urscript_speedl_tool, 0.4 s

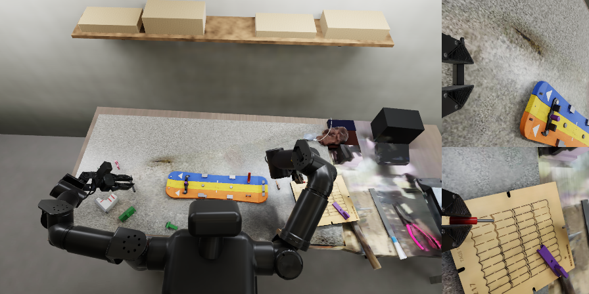R 405 1246 577, 50 86 -8, -15 0 -99, 10. L -473 1287 585, 63 72 30, 44 -1 -90, 29. Camera 1344, 0 85 53, 100 0 0

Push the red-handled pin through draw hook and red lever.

speedl(in_tool([-0.008, 0.008, 0.011, 0.05, -0.17, 0.10]), a=5) # right
rq_move(255) # right
speedl(in_tool([0.000, 0.000, 0.000, 0.00, 0.00, 0.00]), a=5) # left
rq_move(255) # left
